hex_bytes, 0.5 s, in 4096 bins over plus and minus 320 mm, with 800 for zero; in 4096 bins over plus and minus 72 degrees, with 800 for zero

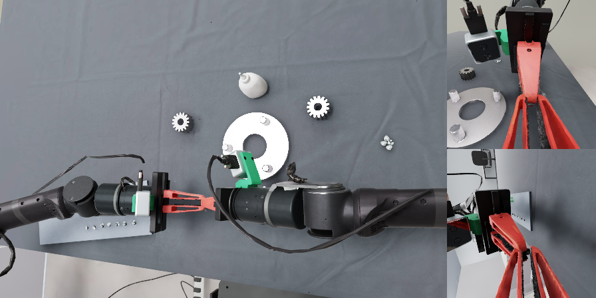R -261 596 -40, -93 37 3, 37 93 0, 8. L -281 598 -38, 99 14 -3, -3 0 -100, 9. Camera 703, -36 93 9, 93 36 0

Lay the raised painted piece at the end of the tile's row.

80E8107EE7FA806801D057FB8018017FD803802FFF
